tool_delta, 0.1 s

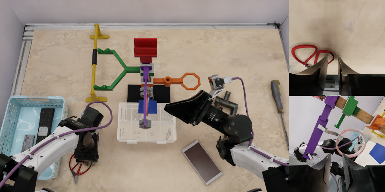R 65 727 283, -86 -24 45, 2 87 50, 26. L -210 970 171, -1 100 -1, 100 1 0, 19. Camera 983, -2 92 40, 100 2 0

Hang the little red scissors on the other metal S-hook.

R500500500500500500501 L500501500499500500481
